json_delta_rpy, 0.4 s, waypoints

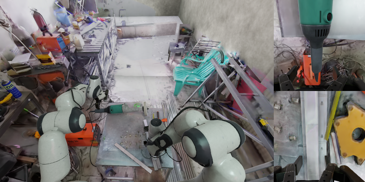R 368 -137 28, -2 -1 -100, 21 -98 0, 52. L 714 347 111, 0 10 -99, -100 -2 0, 81. Camera -75 -44 1107, 70 3 -71, 2 -100 -2

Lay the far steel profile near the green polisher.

{"right": {"position": {"x": 2.7, "y": 1.8, "z": -1.1}, "rotation": {"roll": 0.3, "pitch": -1.0, "yaw": 0.3}}, "left": {"position": {"x": -0.1, "y": 0.1, "z": 0.1}}}
